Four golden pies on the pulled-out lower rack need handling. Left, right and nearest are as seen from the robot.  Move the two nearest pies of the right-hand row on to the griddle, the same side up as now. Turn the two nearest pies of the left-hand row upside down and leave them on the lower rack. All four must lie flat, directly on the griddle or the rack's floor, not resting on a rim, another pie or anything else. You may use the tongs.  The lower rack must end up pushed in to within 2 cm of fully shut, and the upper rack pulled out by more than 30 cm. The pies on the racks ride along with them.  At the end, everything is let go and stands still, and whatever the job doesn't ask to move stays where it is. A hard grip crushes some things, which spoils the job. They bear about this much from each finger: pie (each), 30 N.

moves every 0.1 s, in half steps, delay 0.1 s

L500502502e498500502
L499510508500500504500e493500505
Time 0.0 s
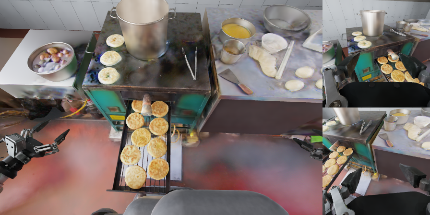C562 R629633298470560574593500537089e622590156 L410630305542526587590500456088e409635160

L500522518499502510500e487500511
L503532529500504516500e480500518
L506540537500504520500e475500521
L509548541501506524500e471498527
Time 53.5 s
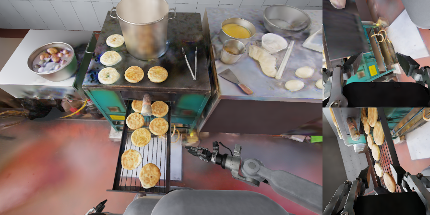C562 R535702298418542538538591482049e658621224 L431740236555551565466586461076e393613176

L673454484530546483500e471532539
L703426467537554476500e466536550
L681416450535550474500e470530549
L617432459524534481500e480520536
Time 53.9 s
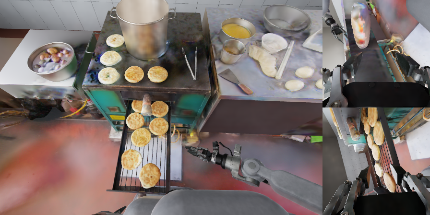C562 R534702298418542538538591482049e658621224 L466728229581528551471595494076e389617182

L548468481511514491500e492508517
L513492495
hold
hold
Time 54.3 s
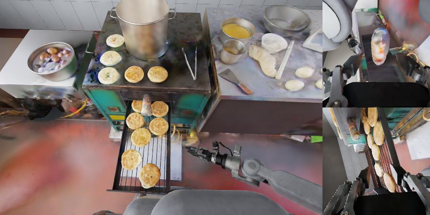C562 R534702298417542538538591482049e658621224 L472724227585523547474597501076e387619185

hold
L521504510500500500494
L540510523500500500494
L549508530500500498483
L549506528500500498484
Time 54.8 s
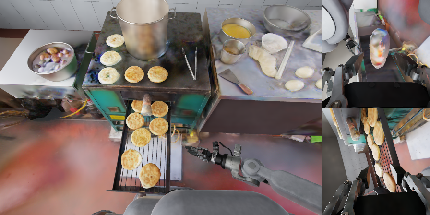C562 R534702298417542538538591482049e658621224 L476726230585523547473596500070e388621184

L538504520500500498483
L526500515500500498483
L513502508500500500483
L506498503500500500483
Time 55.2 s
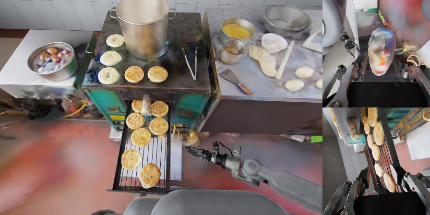C562 R534702298417542538538591482049e658621224 L482727233585524547473596500046e389625182

L506494505500500498483
L505494509500500498492
L506494517500500498492
L505494525502500498492
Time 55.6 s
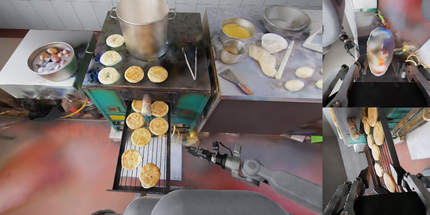C562 R534702298417542538538591482049e658621224 L482727233585524547473596500046e389625183

L506494537
L507494543
L508494555
L507494561
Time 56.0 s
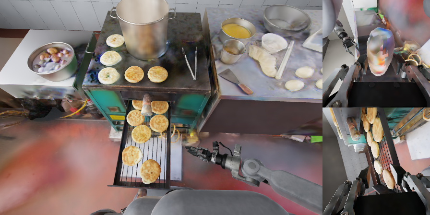C562 R534702298417542538538591482049e658621224 L483727241585523547474596500046e388627184

L507494565
L507494563
L507494563
L507494563
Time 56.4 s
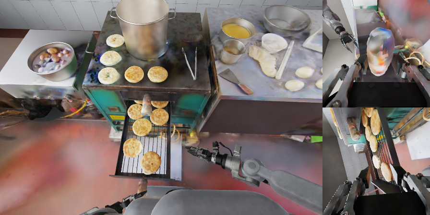C562 R534702298417542538538591482049e658621224 L483727253585523547474597500046e387631187

L507494563
L507494563
L507494563
L509494563
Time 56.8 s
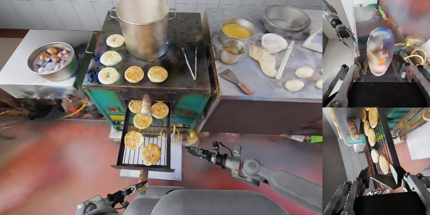C562 R534702298417542538538591482049e658621224 L483727265585523547474597500046e387635190

L507494561
L507494559
L507494559
L507494561
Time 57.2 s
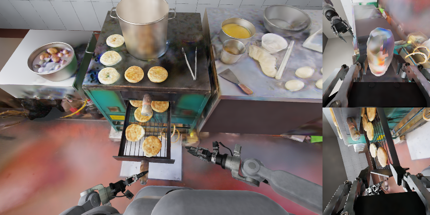C562 R534702298417542538538591482049e658621224 L484727275585523547473596500046e387640192

L507494561
L507494561
L507494561
L507494559
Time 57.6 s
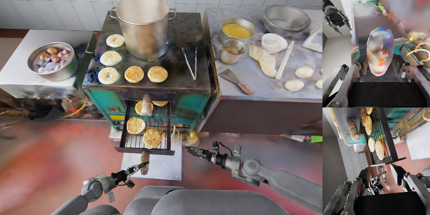C562 R534702298417542538538591482049e658621224 L484727289585523547473596500046e388647195

L507494559
L509494561
L509494561
L507494559
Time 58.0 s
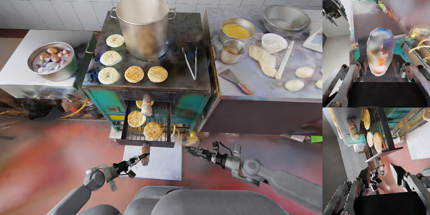C562 R534702298417542538538591482049e658621224 L484727301585523547473596501046e390655199

L507494559
L509494559
L509494561e503526541
L507494559e501522546
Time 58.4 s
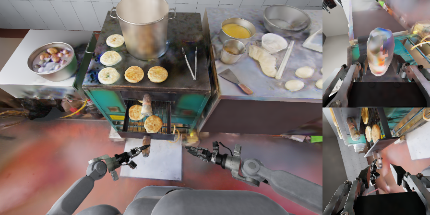C562 R534702298417542538538591482049e658621224 L485727313585523547473596501046e392662205

L507494557
L509494557
L509494561
L509494561e502516553
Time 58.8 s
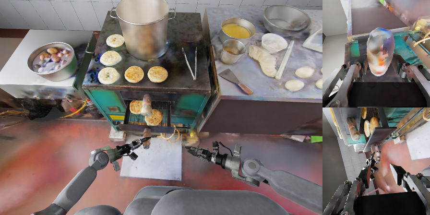C562 R534702298417542538538591482049e658621224 L485727324585524547473596501046e393666213

L509494559e499508558
L509496557
L507494557
L509494561
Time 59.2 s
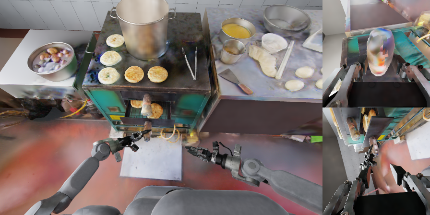C562 R534702298417542538538591482049e658621224 L486727336585523547473596501046e395670223

L509494561e505506557
L509494561e501500563
L509496557
L509494559
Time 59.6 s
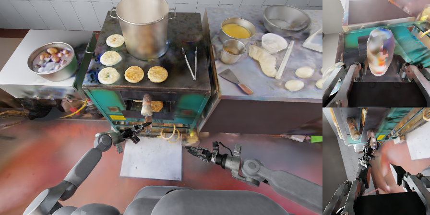C562 R534702298417542538538591482049e658621224 L486727346585523547473596501046e396672232

L509494561
L509494561e509496559
L508494553e503488559
L509496543
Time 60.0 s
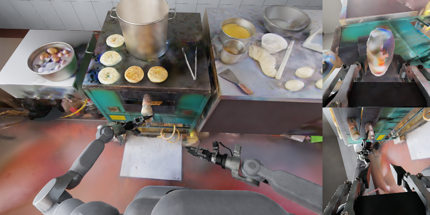C562 R534702298417542538538591482049e658621224 L486728359585523547473596501046e400674242

L508494531
L507494525
L507494513500500498516e493480525
L507494507500500498516e487474523
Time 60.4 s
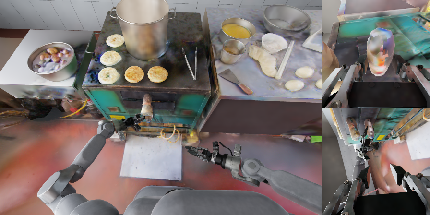C562 R534702298417542538538591482049e658621224 L487727364585523548474597500048e400673248

L500496496500502500513
L493498491
L472492483
L457488473e465460486
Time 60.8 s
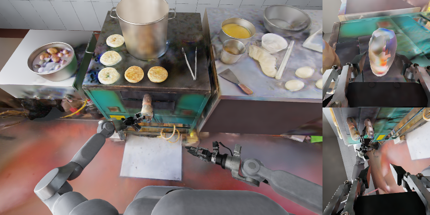C562 R534702298417542538538591482049e658621224 L486726363585522547474597501061e398668249

L444490477500500500524e465454490
L446492482500500502524
L445470490498500500518
L441446491498500500506
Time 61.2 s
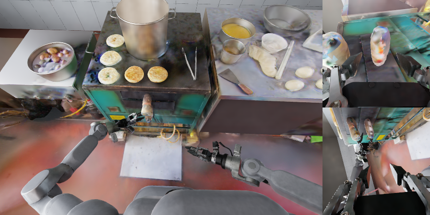C562 R534702298417542538538591482049e658621224 L474723359585523547474597500084e391660246

L462418494
L485400494e462430482
L522394486e468432484
L541400481
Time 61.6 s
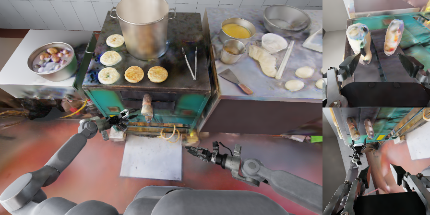C562 R534702298417542538538591482049e658621224 L468706358584523548474596499084e386650242

L539440480
L517474490
hold
hold
